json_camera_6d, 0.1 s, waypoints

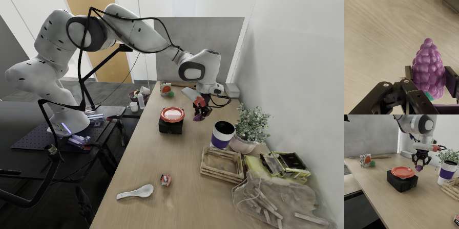R 160 10 724, -2 79 62, -46 -55 69, 44. Camera 539, 0 -78 -62
{"arm": {"position": [0.160, 0.010, 0.724], "rotation": [-0.887, 0.273, -0.372, -0.462, -0.552, 0.694], "gripper": 0.044}}

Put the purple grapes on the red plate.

{"arm": {"position": [0.139, -0.061, 0.668], "rotation": [-0.886, 0.279, -0.371, -0.464, -0.547, 0.697], "gripper": 0.005}}
